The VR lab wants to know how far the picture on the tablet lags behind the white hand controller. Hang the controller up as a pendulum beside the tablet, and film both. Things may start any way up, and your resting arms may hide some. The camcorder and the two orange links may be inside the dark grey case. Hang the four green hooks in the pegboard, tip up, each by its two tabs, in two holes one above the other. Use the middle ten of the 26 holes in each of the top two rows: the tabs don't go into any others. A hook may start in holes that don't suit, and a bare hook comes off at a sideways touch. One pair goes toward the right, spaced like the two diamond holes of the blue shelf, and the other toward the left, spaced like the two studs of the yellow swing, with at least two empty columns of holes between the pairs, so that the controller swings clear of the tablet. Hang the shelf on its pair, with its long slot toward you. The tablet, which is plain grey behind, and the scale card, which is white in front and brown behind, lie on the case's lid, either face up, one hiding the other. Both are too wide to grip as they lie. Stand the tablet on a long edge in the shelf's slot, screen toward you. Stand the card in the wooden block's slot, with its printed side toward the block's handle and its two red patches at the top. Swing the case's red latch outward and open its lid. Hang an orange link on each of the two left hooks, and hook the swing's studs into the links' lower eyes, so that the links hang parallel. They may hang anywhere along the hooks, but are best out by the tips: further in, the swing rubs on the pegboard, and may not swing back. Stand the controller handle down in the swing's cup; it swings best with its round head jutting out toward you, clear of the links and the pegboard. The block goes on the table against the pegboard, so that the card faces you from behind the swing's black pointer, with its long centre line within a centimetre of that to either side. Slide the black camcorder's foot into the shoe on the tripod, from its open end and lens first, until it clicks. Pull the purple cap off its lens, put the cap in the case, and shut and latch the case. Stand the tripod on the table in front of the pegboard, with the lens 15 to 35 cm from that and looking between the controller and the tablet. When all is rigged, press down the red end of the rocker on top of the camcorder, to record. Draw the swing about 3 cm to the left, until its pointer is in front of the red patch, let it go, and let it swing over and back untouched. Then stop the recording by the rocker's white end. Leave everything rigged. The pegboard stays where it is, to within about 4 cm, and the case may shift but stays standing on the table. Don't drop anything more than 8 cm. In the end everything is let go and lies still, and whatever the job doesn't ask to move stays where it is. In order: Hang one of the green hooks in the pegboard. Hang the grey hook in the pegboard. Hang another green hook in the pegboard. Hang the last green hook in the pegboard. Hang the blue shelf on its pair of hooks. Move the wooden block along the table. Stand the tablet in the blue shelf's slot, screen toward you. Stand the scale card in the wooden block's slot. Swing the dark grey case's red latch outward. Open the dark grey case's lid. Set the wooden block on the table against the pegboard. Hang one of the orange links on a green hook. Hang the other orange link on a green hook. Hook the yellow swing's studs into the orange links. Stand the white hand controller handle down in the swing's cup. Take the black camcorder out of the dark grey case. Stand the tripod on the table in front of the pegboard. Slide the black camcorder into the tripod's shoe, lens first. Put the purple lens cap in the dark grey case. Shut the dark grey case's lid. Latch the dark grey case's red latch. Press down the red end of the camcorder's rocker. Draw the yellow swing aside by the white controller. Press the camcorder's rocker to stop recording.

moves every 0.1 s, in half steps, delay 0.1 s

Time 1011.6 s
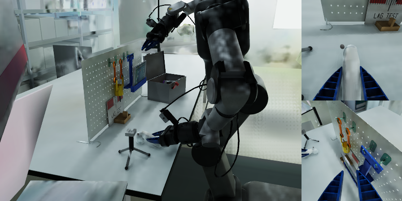C518 R490548610440557444431500573030e592480656 L496627506419537546545489589032e556547432

R519498436490484499529 L500452502502502500490
R530500404486474501517 L500432518510518501490
R535502390484470502500 L501430532516530502490
R538502381484468500500 L501412548523544506490
R541500375482466500500 L504400560529556507490
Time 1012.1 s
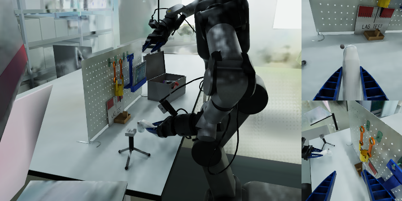C518 R497547588453549427418506557053e588483657 L498611512430529565562479576032e549539427

R536498388482470502500 L500392562529560509490
R534498402484474502500 L501388564529562509490e417448497
R528498423488478501500 L501384566531562511490e421458510
R523500435490482501500e470540501 L500386562531562511490
R512500463494490501500e486530501 L501386564531562509490
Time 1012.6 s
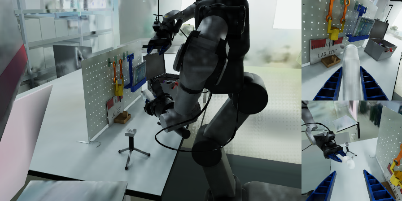C518 R504547564470539413407511536053e579491658 L499579530483499598593467516032e525527429

R506498485 L501386564531562511490
L502398558529556511490
L501410552527550509490
L502428542521540506490
L502440534517532506490
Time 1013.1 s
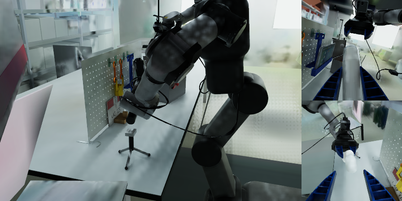C518 R505547563471538412407511535053e578493658 L499558542525477594592474470032e511526438

L504468518510518503490
L503490506504504502490
L502498500
hold
hold
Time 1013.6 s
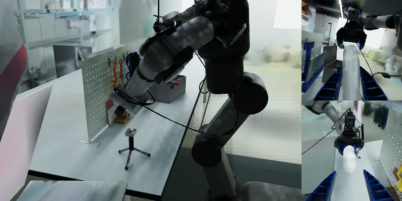C518 R505547563471538412407511535053e576494658 L500554544532474591589476462032e506527443

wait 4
R492510481
R486518461
R488516461
R491512471
R492510477
R492508479
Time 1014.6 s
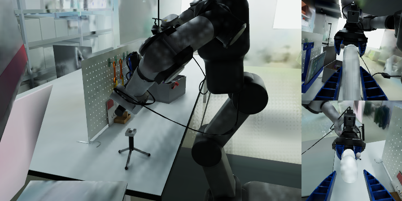C518 R502551555472538412407511535053e571497657 L500554545532474591589476462032e506527443

R495504488
hold
R498502502500500500460
R498502502500500500460
R498500502500500500461
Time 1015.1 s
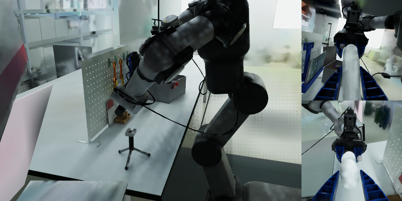C518 R502551553472538412407511534034e569498656 L500554544532474591589476462032e506527443

R498500502500500500467
R498500502500500500467
R498500502500500500467
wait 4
L500502500500502500518
L500502500500502500518
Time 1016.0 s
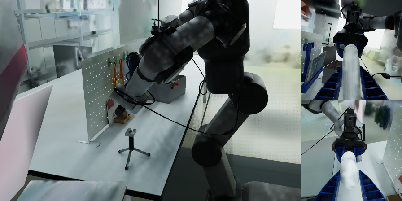C518 R502551554472538412407511534034e569498656 L500554544532473591589477462041e506527443

L500502500498500500515
hold
hold
hold
hold
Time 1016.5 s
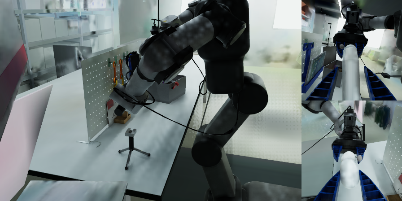C518 R502551554472538412407511534034e569498656 L500554544532474591589476462049e506527443

L494508477
L485514451
L475522438
L478522440
R496502484498510498490 L469494457492494503500e495464488
R491502471495522494490 L461468472486490503500e494434477
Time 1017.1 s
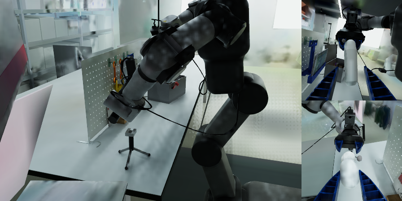C518 R500552553466537413409513541034e568497656 L493555531530478593590476465049e509519438

R482514480492536485490 L445462472469478513500
R468526497490548481490 L436474466454466519500
R465526528497554474490 L438494462444460524500
R471518547503556468490 L447516469438460525500
R473502553511548475490 L459526476444466520500
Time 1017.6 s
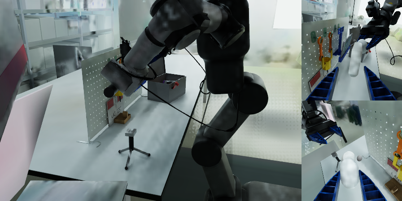C518 R491557559438546436444531577034e564489653 L477556522498527596599486506049e517496428

R484494542516538478490 L468526481454472519500
R485486532518534482490 L477524488463480516500
R486484524518530484490e468448467 L483520492471484511500
R482484520522532484490e458458460 L492510497485492506500
R476482517522536482490
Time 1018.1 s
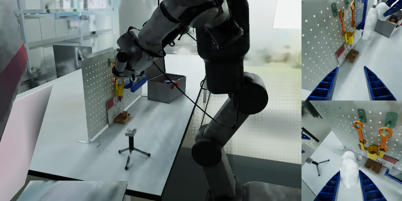C518 R487557570434569470482524595034e553472641 L473561520481550584597500523049e525485425

R464482506528536483490
R448486507532540483490
R439494490533534487490e406498393
R432502483531530489490e409534401
R449516475519524488490
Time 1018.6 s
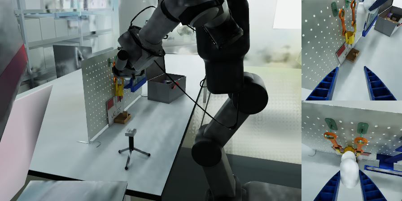C518 R476557572442581511515498599034e537466622 L473561520481550584597500523049e525485425

R456514479513516493490
R475506491508508497490e475528468
R490500497e490520497
hold
hold
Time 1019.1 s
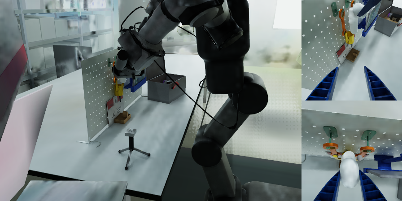C518 R471559569446582520521491597034e528472611 L473561520481550584597500523049e525485425

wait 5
R490502501
R480506504
R477508506500502502490
R477510508e489534509
R483512506e489538511
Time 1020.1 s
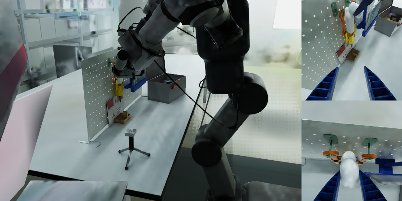C518 R465559570444580520522491597034e527474612 L473561520481550584597500523049e525485425

R490518503
R496518500
R500516500
R502520502
R502520502
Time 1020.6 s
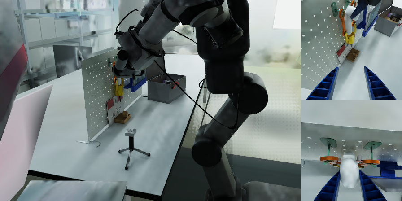C518 R464563571444581520522491597034e526480613 L473561520481550584597500523049e525485425

R504524502
R504528500e494526501
R504530502e492528501
R506530499
R504528500
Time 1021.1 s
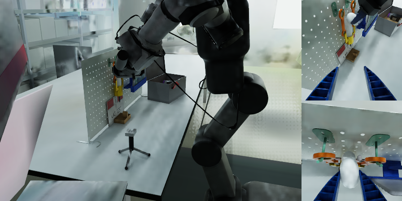C518 R464569571444581520522491597034e525484613 L473561520481550584597500523049e525485425

R504530502
R502520502
R502508502
hold
hold
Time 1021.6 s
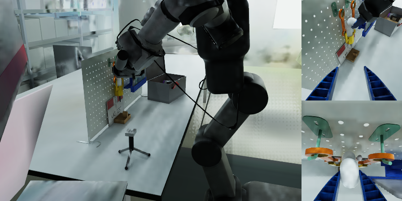C518 R464572571445581520522491597034e524486612 L473561520481550584597500523049e525485425

hold
R500506500
R500512500
R500514500
R502514500
R500508500
R500504500
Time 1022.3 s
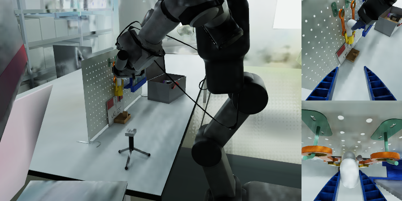C518 R464575571445581520522491597034e524487612 L473561520481550584597500523049e525485425

R500502500500500500514
R502502500500500500510
R502502500500500500508
hold
hold
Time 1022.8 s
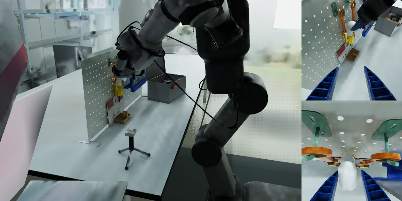C518 R464574571444581520522492597043e524486612 L473561520481550584597500523049e525485425

R504502500
R516484496
R527466491
R527452487
R527452487
R515470492
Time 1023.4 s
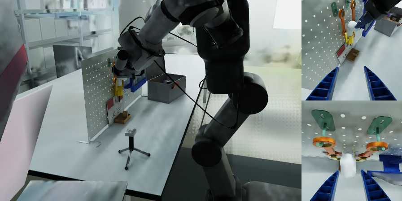C518 R470567569445581520523491597043e525484612 L473561520481550584597500523049e525485425

R504488498
hold
hold
hold
R527496523486520499520 L512508479508496495500
R551494547472538501520 L522518458515490488500
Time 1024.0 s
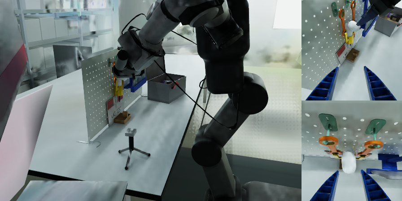C518 R472565570446582519528496596052e528482617 L474560519481548586597499522049e526485425

R570496571464552500511 L539538430518478478500
R583498582458562500500 L554546420522470476500
R584500590458568500500 L563560411519454474500
R584506592458570498500e594524607 L569570410517442472500
R578510592458572498500e607526599 L565582411507432475500
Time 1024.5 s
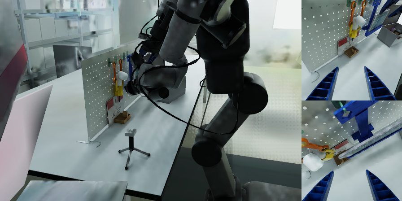C518 R494565593457589516580530553063e548482641 L486574496454537581579475556049e530489422

R578516596459576496500 L557592414500426480500
R573518599461578496500 L540604419489428487500
R567522600465576496500 L525614427477434492500
R563528602467578495500 L503606447474450497500e514616495
R561530604469580495500 L488596463472462501500e524608499
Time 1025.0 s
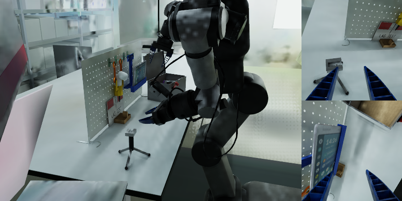C518 R511571618469595510592532477063e576482655 L491599478421549537535486593049e528508422

R558536609473582493500 L472576465473470507500
R552540611473584491500 L476562480478480504500
R548546610475584491500 L483530490488490503500
R544548614479584492500 L494508501
R540554614481584490500
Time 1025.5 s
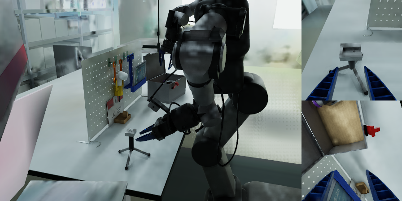C518 R524581645482598505549513414063e592481656 L487609474416550521523499597049e530522423

R536558617483586488500
R530562615487584487500
R528566616489584487500
R521564606491576489500
R516560599495568488500e467562512
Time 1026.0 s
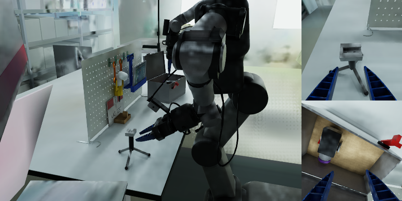C518 R530595670495600501484500401063e589486658 L486609474416550521523499597049e530522423

R510552577497554490500e471562507
R510546559495546492500
R508524533498524496500
R501506514502506500500
hold
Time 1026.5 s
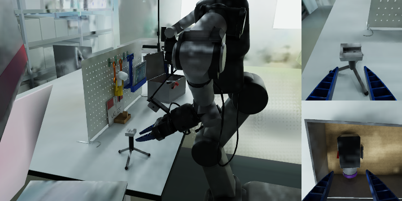C518 R532604683500600500454500411063e583496659 L486609474416550521523499597049e530523424

hold
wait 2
R498528500 L483510506
R500556498 L465522510500498500500
R506566495 L463520512
R506560499 L471514511
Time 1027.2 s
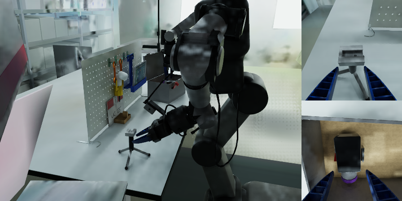C518 R531613682500600500454500411063e581500659 L481613475416550520522499597049e529525425

R502546502 L477512506
R504536500 L481512506
R502520502 L490506503
R504508500 L496502502
R502502502500500498460 L500502500502500500460
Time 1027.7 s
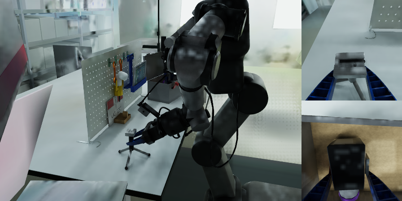C518 R531619683500600500454500411063e579505658 L477615476416550520523500597049e527526426

R502502500500500498460 L500500500502500500460
R500500500500500500460 L502500502502500498465
R500500500500500500460 L502500502500500498483
R500502500500500500460 L502500502500500500482
L502502500500500500482
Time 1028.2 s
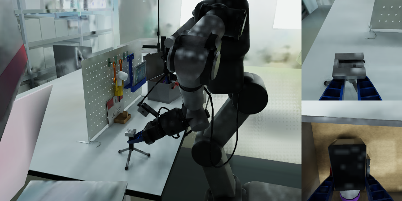C518 R532619683500600500454500411049e580503658 L477615476416550520522499597018e527526426

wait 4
R500462500
R500426500
R496404502
R492404499
R488418481498482500490
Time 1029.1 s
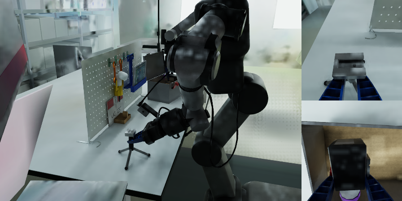C518 R532603682501600500454501411049e583496659 L477615476415550520522499597018e527526426

R484430463496464500490
R486442441496444498490
R487446433498432498490
R490454425498422496490
R496458424497416494490
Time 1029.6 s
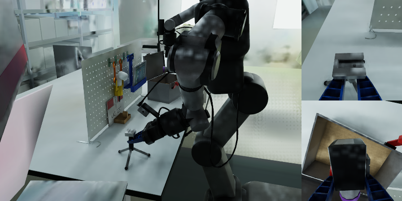C518 R530588666506600499514498401050e586488658 L477615476415550520522499597018e527526426

R498464424497416494490
R498470426498418496490e502502500
R500476426498416496490e498508502
R504484421495416494490
R502488421495416494490
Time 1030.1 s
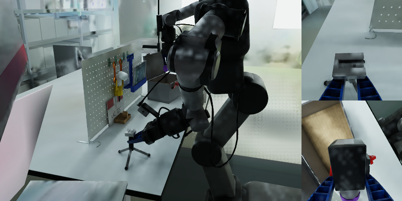C518 R531583649510599502574494433050e585488658 L477615476415550520522499597018e527526426

R498488424496414496490
R494492422496414498490
R494496422496416498490
R492498422494416499490
R490500423494414499490e457540496
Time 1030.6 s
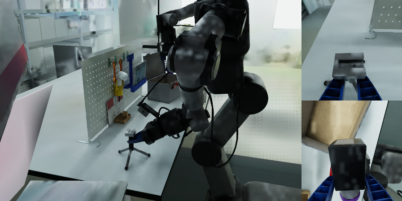C518 R530582630510599505599490506050e577493657 L477615476415550520522499597018e527526426

R488502421494416499490e453548493
R487506417492416499490
R483510417492416501490
R481510418492416501490
R479514414490416501490
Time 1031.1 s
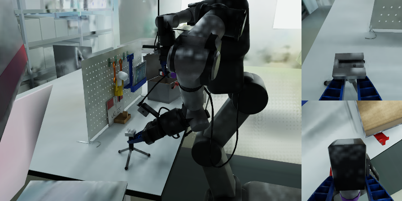C518 R525585607505600504559493581050e561504652 L477615476415550520522499597018e527526426

R475518412490418501490
R471524411490418501490
R464528409490418503490
R460534406488418505490
R456538402488418505490
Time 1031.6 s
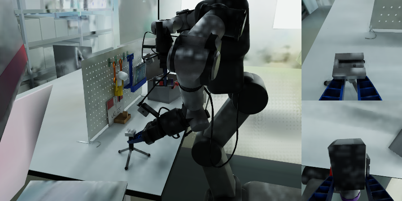C518 R518592585502600498492502600050e546513642 L477615476415550520522499597018e527526426

R448550405490418505490
R440558406492420505490
R435572416497422506490e450550411
R430582425499422508490e460550406
R438598448504426504490
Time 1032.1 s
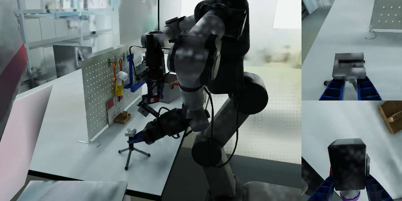C518 R502608562500600492424505565050e533524622 L477615476415550520522499597018e527526426

R437608472510430503490
R451598495512452503490
R470584505510472501490
R489554507506488499490
R498528504
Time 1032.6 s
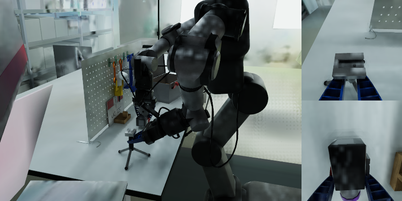C518 R492631559500600500405500530050e529532604 L477615476415550520522499597018e527526426

R498510500
hold
R500498500500500500515
R498498500500500500515
R500498500500500500512
